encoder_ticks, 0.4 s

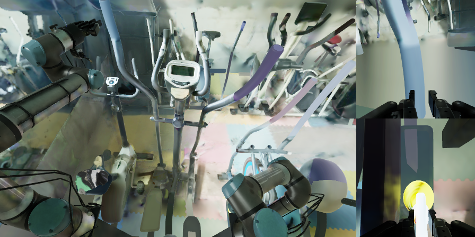R joints 29 25 100 -217 -91 -58, 250 -558 416, 2 -4 -100, 3 100 -4, 25. L joints 80 -82 97 -195 -101 0, 701 338 1600, 93 -37 0, 37 93 1, 25. Camera -96 -59 1912, 64 2 -77, 4 -100 2
2384,2330,3184,-423,1018,1383,25,2954,1112,3154,-167,896,2052,25

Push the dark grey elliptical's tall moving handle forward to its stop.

2383,2326,3192,-427,1018,1383,0,2954,1112,3153,-167,896,2052,25
